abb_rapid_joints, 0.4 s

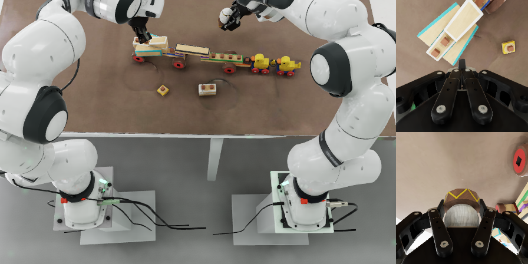R joints -5 16 24 -115 36 140 97, 600 -119 85, 11 51 -85, -97 24 2, 62. L joints 9 -9 -38 -123 -4 115 33, 458 183 157, 0 3 -100, -83 -55 -1, 0. Camera -275 -21 1153, 36 0 -93, 1 -100 0
T_ROB_R: MoveAbsJ [-5.0,15.8,24.1,-114.6,36.0,140.2,96.6], vmax, fine, tool0;
T_ROB_R: g_MoveTo 61.7;
T_ROB_L: MoveAbsJ [9.3,-9.1,-38.0,-122.8,-4.2,115.4,33.3], vmax, fine, tool0;
T_ROB_L: g_MoveTo 0.2;

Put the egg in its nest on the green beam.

T_ROB_R: MoveAbsJ [-4.6,-4.4,26.4,-136.0,45.9,147.8,102.1], vmax, fine, tool0;
T_ROB_R: g_MoveTo 22.1;
T_ROB_L: g_MoveTo 0.0;
